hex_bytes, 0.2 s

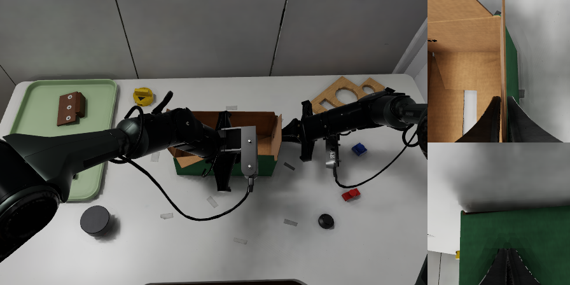R 165 650 421, -76 64 13, -17 -1 -98, 0. L 65 591 329, 59 78 20, -3 27 -96, 3. Camera 698, 0 85 53, 100 0 0

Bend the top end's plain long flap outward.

8117FA7EB8037F47F1FE881C7FA8148148097F1FFF
